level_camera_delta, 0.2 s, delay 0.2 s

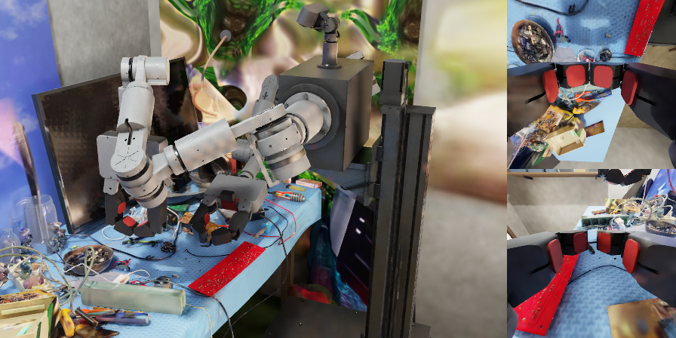R -136 794 1573, -36 28 -89, -93 0 38, 3. L -302 716 1418, 0 100 0, 93 0 -38, 0. Camera 866, 0 34 94, 100 0 0

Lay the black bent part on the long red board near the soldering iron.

R525502508500496500497 L500500500500500500500
